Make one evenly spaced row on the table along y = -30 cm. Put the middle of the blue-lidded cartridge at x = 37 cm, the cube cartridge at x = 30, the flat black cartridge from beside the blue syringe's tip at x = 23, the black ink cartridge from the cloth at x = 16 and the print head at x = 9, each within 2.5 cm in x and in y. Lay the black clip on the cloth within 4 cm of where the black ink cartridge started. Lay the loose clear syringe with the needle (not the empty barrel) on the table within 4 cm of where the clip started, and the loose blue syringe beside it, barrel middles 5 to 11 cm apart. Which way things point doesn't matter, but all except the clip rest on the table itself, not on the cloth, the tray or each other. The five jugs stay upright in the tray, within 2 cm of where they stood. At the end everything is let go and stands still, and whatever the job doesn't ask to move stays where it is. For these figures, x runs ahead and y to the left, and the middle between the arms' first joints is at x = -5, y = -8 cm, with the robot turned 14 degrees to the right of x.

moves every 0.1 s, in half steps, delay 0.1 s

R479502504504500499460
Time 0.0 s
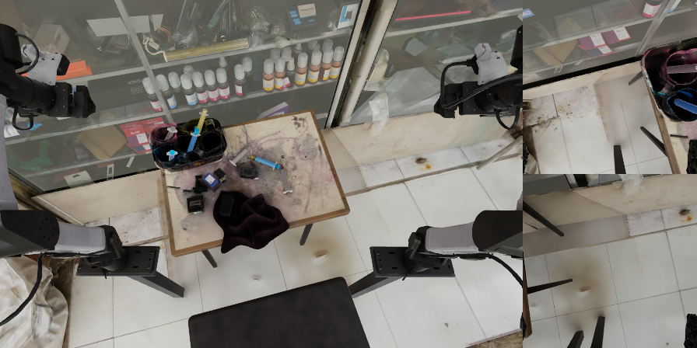C561 R611635370498588548600501502094 L391634372500587549600501498094

R458506508509502498460
R410526512508488500479
R377536514508480500500
R357544512508466500500
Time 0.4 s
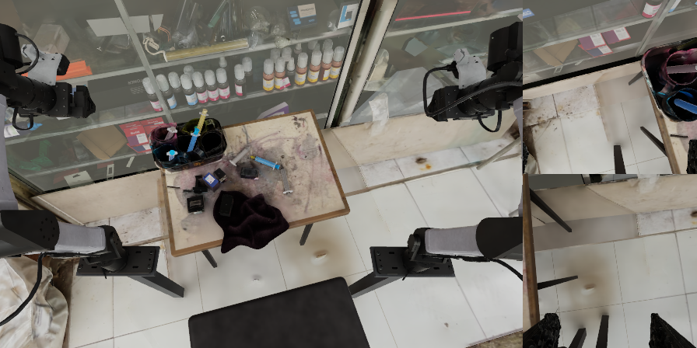C561 R603638371495588547600502508054 L391634372500587549600501498094

R349548514506460499500
R347548512506450499500
R343546511506444499500
R341554513505438497500
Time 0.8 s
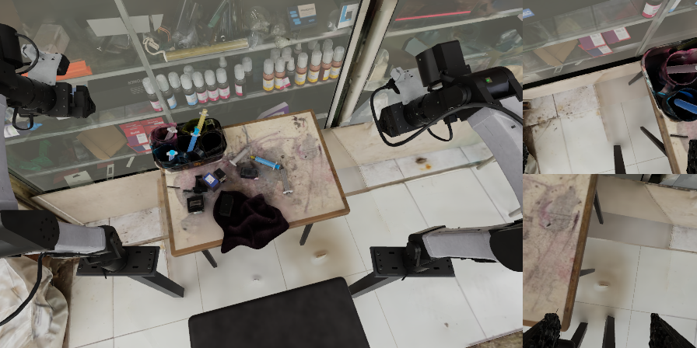C561 R573649369480589541592502540054 L391634372500587549600501498094

R337562510503434494500
R338562506503430494500
R337562502503426496500
R335560500501426496500
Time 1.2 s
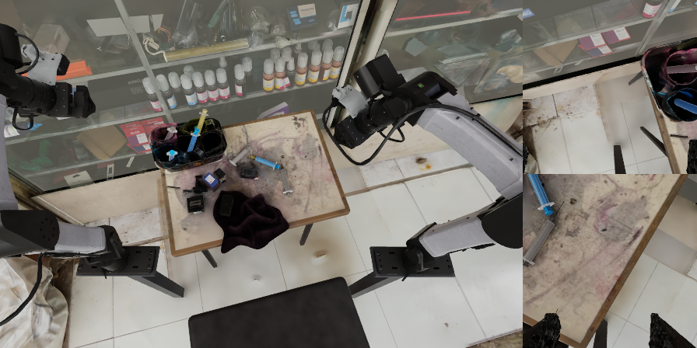C561 R548660369472591530573500569054 L391634372500587549600501498094

R333550499502426498500
R329540502504430503500
R329538498504434503500
R333548499503442505500
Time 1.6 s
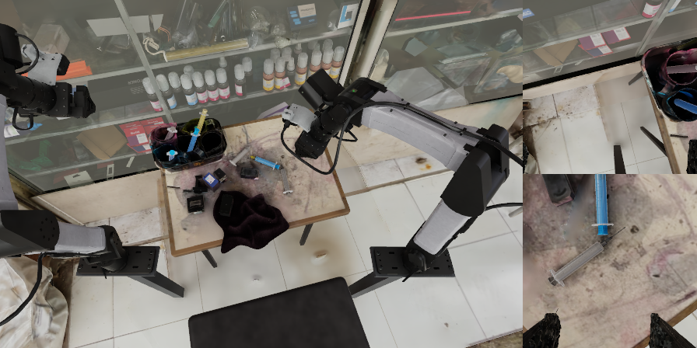C561 R523673368469594516544500590054 L391634372500587549600501498094

R337556500503448505500
R368564500503460505500
R392566502503468505500
R433556498500478502500
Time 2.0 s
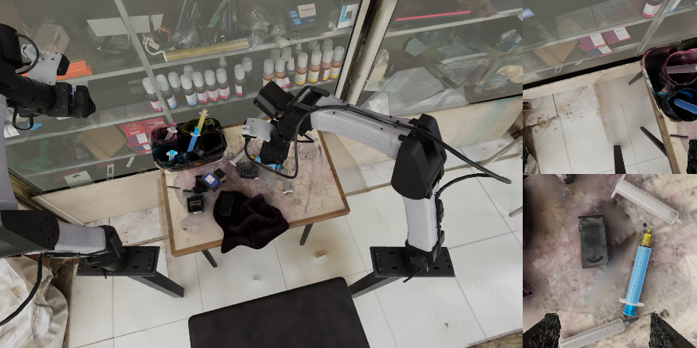C561 R501684369467594508521499598054 L391634372500587549600501498094

R456542498500486502500
R470518496499492504500
R476504496499494506500
R479500494499494506500
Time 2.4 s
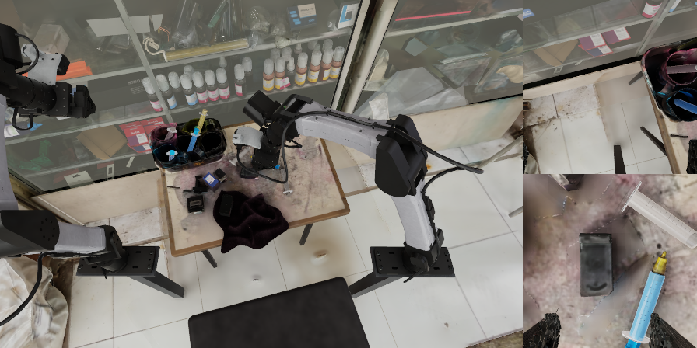C561 R496691369468595506516499599054 L391634372500587549600501498094

R479500492499494504500
R481500492499494504500
R481500492499494504500
R485502493
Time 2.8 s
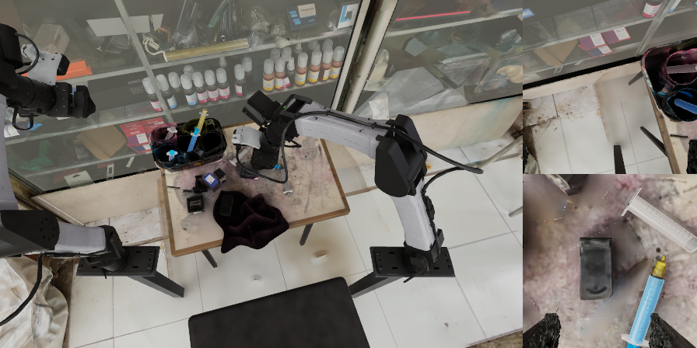C561 R495691369467594506515499599054 L391634372500587549600501498094

R489502496
R494500499
hold
hold
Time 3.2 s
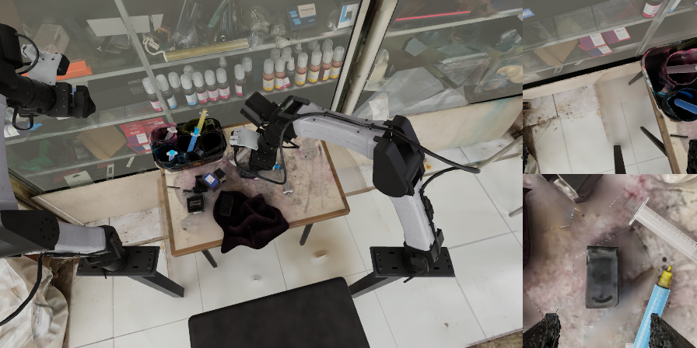C561 R494691368466594505513499599054 L391634372500587549600501498094

hold
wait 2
R491522504502504502500
R480544510505506505500
R478566506504506503500
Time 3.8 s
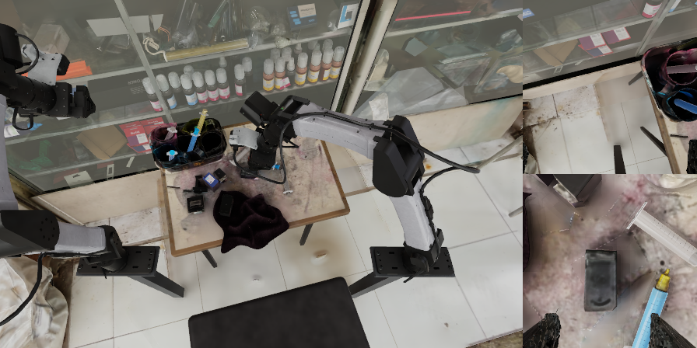C561 R492691369464593506513498599054 L391634372500587549600501498094

R488586500498506498500
R494582497497506493500
R498570498497506493500
R502552498497506495500
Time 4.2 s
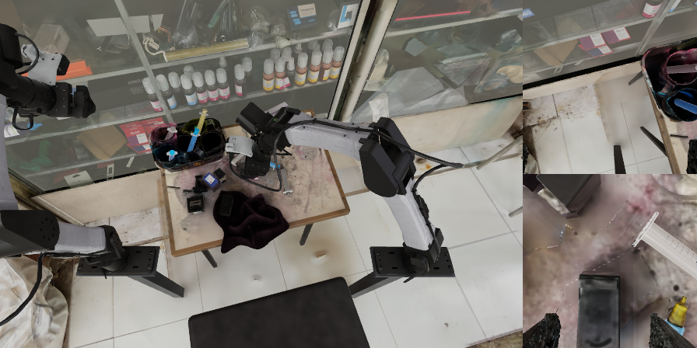C561 R489701369463593506512498599054 L391634372500587549600501498094

R507542495497506493500
R513534496497506493500
R513528494497506493500
R515524495497506493500
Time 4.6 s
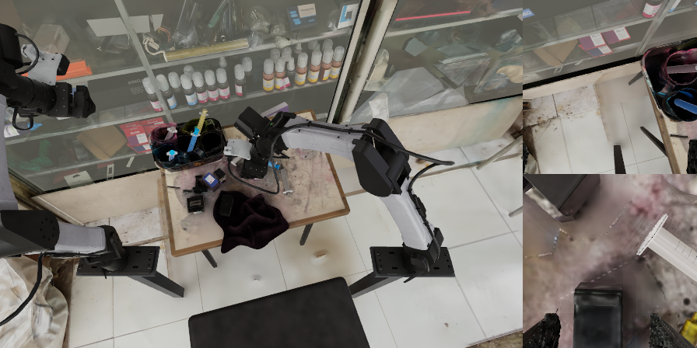C561 R488705369463593506512499599054 L391634372500587549600501498094

R515522495497506493500
R515524495497506493500
R515524495497506493500
R515520495497504493500
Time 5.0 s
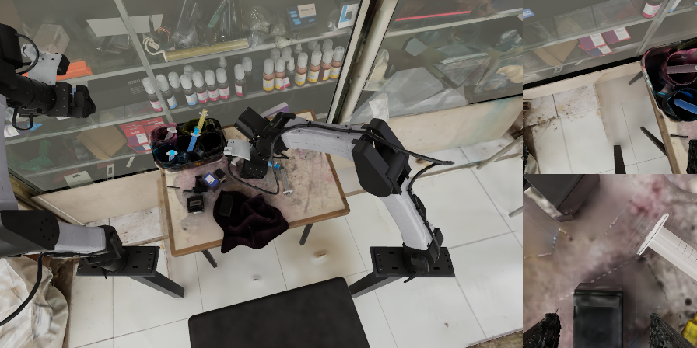C561 R488705369464593506513499599054 L391634372500587549600501498094

R511512498
R506506501
R504504501
R504502501
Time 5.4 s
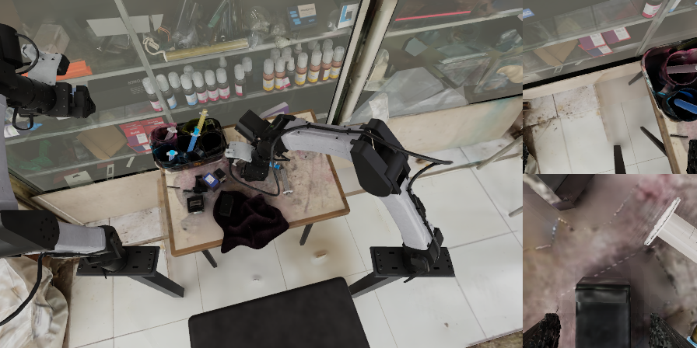C561 R489707368465594505514500599054 L391634372500587549600501498094

hold
hold
R502500502502500500466
R502500500500500500466
R500500502500500500482
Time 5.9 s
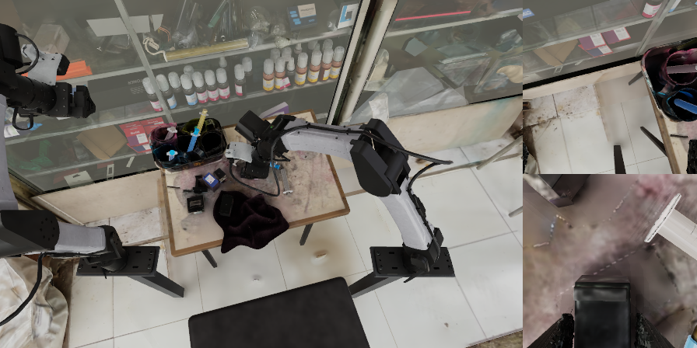C561 R489708368466594505514500599033 L391634372500587549600501498094

R500498500500500500492
R500498502500500500492
R500498500500500500492
R507464497500502498490
R513432494499504496490
R519392510502520502490
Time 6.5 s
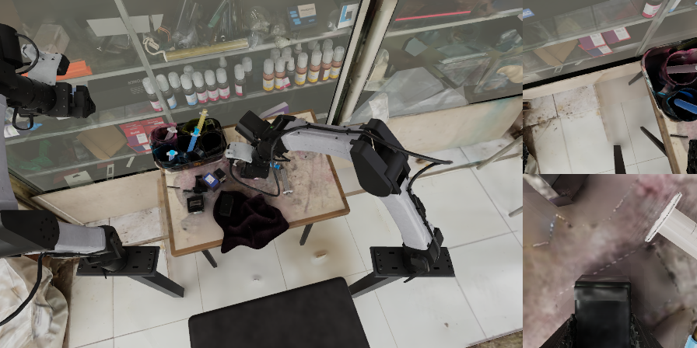C561 R490708368466594505515500599029 L391634372500587549600501498094

R519352528508534512490
R554352547512564521490
R588358563514590525490
R624404564508610520490
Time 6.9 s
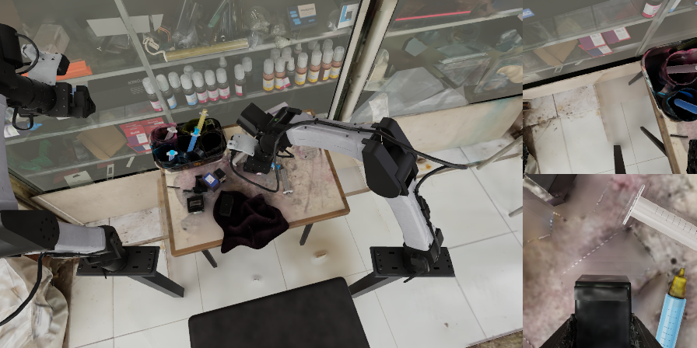C561 R494697369468594511531500595029 L391634372500587549600501498094

R635450570506622513490
R634482564504622511490
R632488557504618509490
R621488557508604512490
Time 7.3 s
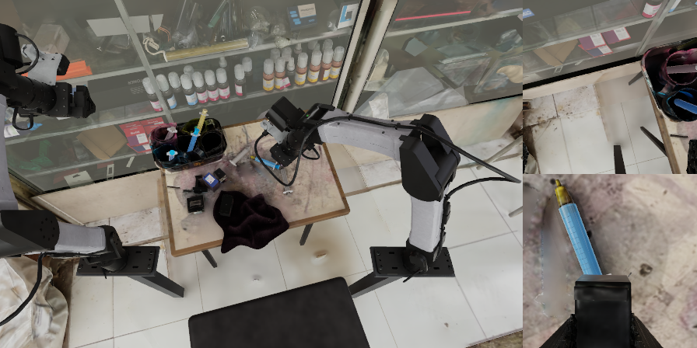C561 R516696375480595524576500565029 L391634372500587549600501498094

R614488566514590515490
R581502556514562513490
R553516545514538511490
R521516530515518509490
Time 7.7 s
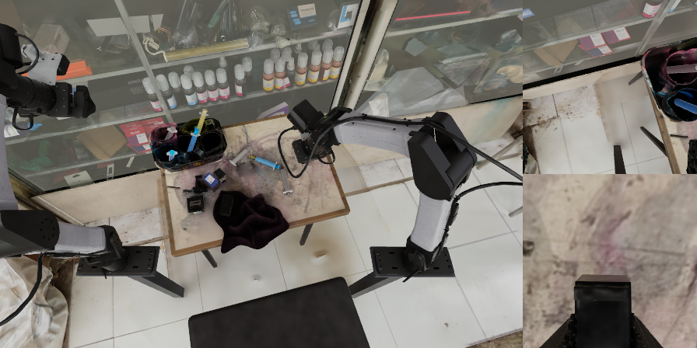C561 R535702380492595529596499529029 L391634372500587549600501498094

R506514522513508508490
R503508517509506506490
R506508513506504503490
R504502513506504501490
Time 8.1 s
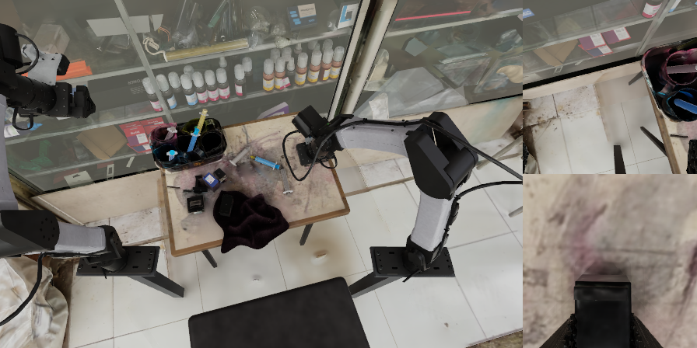C561 R536707381492595531597500525029 L391634372500587549600501498094

R506502511
R506498511
R508498512
R508498512
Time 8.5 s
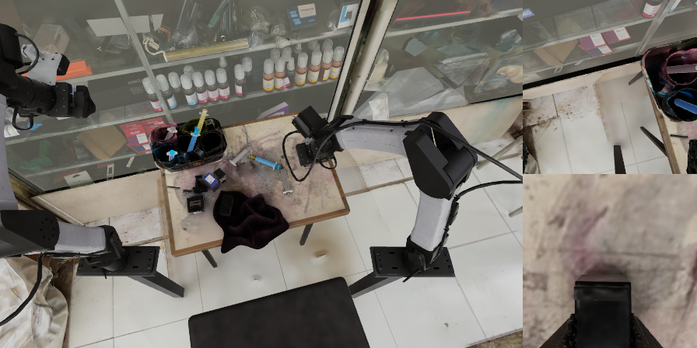C561 R536708381491594532597500525029 L391634372500587549600501498094

R508498510
R506496509
R505496505
R503496505
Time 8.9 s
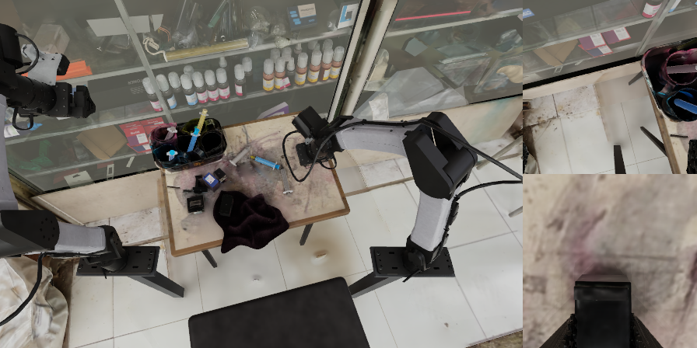C561 R536708381492594533597500525029 L391634372500587549600501498094

R503498505
R502496502
hold
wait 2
R500498502500500500527
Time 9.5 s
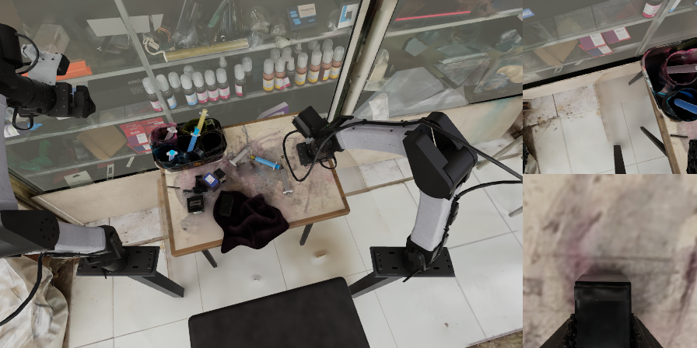C561 R537708382492594533597500524029 L391634372500587549600501498094

R500498502500500500527
R500498502500500500518
R498498500
hold
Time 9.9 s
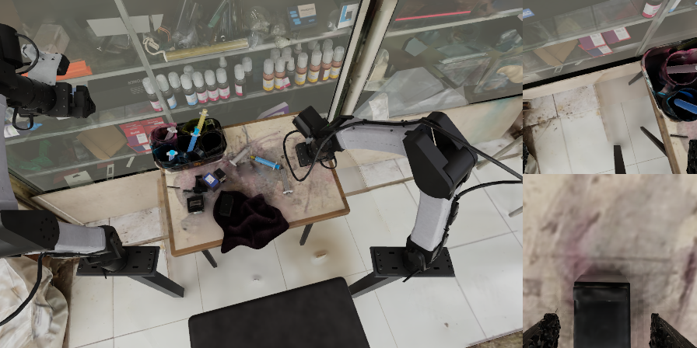C561 R537708382492594533597500524054 L391634372500587549600501498094

hold
R506470489496498497500
R516440479491496494500
R510404478491486494500
R502370480494476497500
R465372467500460502500
R437396447497448504500
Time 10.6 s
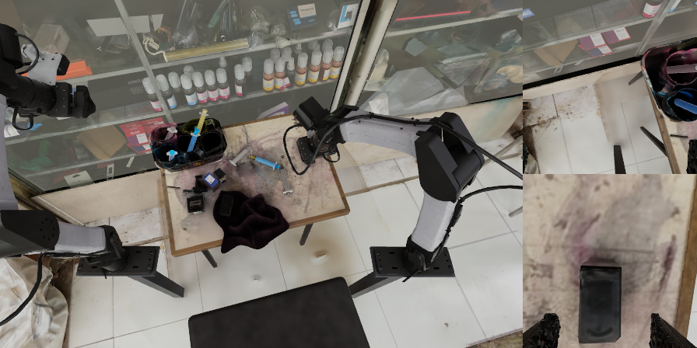C561 R537697382493594532596498528054 L391634372500587549600501498094

R403434412496428501500
R369458384494410501500
R360468370492398500500
R361472372491392502500
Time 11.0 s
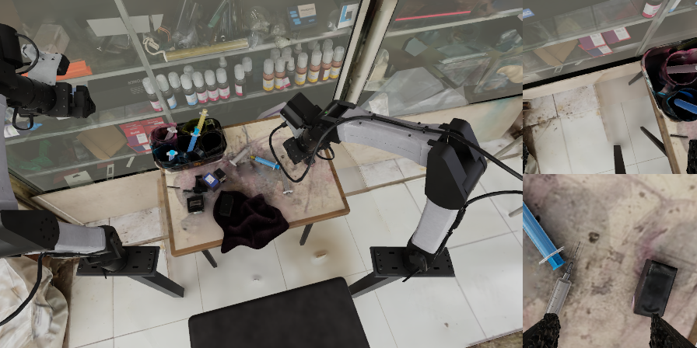C561 R523687372483594531583497556054 L391634372500587549600501498094

R368484378490396498500
R375498373489400494500
R379502373489410494500
R383498376489420496500
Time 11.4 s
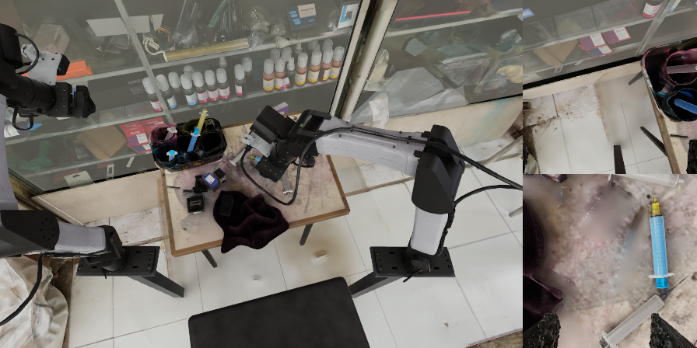C561 R501683357471593520548496588054 L391634372500587549600501498094

R398498395490440498500
R409500410492454500500
R440512428490470498500
R462520444490480498500
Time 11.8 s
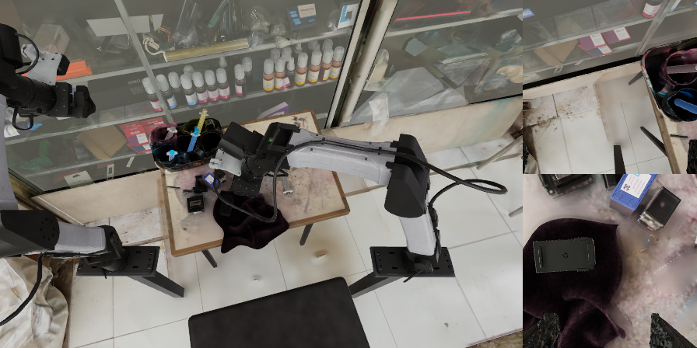C561 R484682346466593513524496597054 L391634372500587549600501498094

R483518458491486496500
R490510468490490498500
R491504472490490498500
R491504470490490498500
